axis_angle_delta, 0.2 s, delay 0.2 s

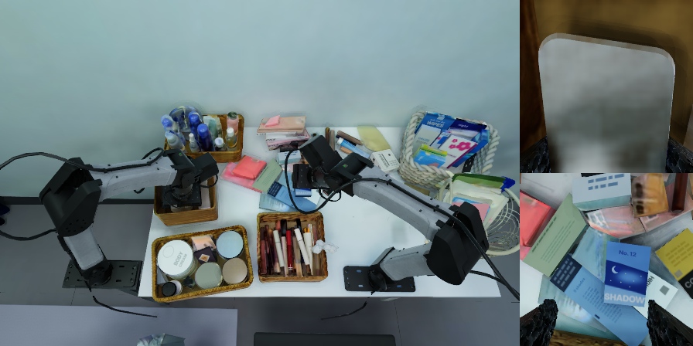R 262 -181 125, 40 23 -89, 8 -97 -21, 68. L 212 193 33, 4 21 -98, 17 -96 -20, 66. Camera -153 -43 950, 46 -1 -89, 2 -100 2

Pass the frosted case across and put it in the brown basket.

right position: -0.9 -1.9 -2.1; rotation: -0.80 0.55 -0.24 6.5; gripper: 6.8
left position: 0.0 -0.5 2.0; rotation: -0.65 -0.76 0.04 1.3; gripper: 7.8
